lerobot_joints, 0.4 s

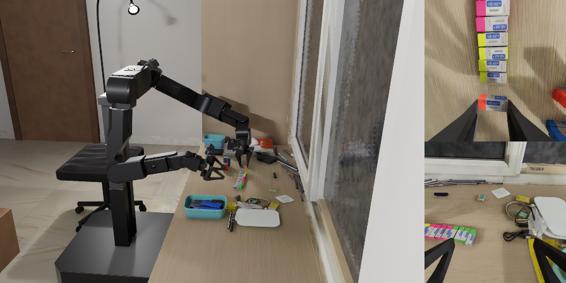R joints 4 6 -1 -106 -4 0 32, 446 -236 105, 94 -1 -34, 0 -100 3, 99. L joints 62 -6 -71 40 29 -60 -48, 539 16 36, 6 -16 -98, -99 14 -8, 33. Camera 545 -1772 813, -9 94 -34, 100 9 0
{"right_j1.pos": 3.5, "right_j2.pos": 5.8, "right_j3.pos": -0.9, "right_j4.pos": -105.9, "right_j5.pos": -4.3, "right_j6.pos": 0.3, "right_j7.pos": 31.9, "right_grip.pos": 99, "left_j1.pos": 62.1, "left_j2.pos": -5.9, "left_j3.pos": -71.0, "left_j4.pos": 40.1, "left_j5.pos": 29.0, "left_j6.pos": -60.2, "left_j7.pos": -48.0, "left_grip.pos": 33}

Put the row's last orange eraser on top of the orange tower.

{"right_j1.pos": 3.6, "right_j2.pos": 6.0, "right_j3.pos": -1.0, "right_j4.pos": -105.7, "right_j5.pos": -4.6, "right_j6.pos": 0.4, "right_j7.pos": 31.7, "right_grip.pos": 99, "left_j1.pos": 58.4, "left_j2.pos": -14.0, "left_j3.pos": -66.9, "left_j4.pos": 60.7, "left_j5.pos": 41.3, "left_j6.pos": -54.8, "left_j7.pos": -65.4, "left_grip.pos": 23}
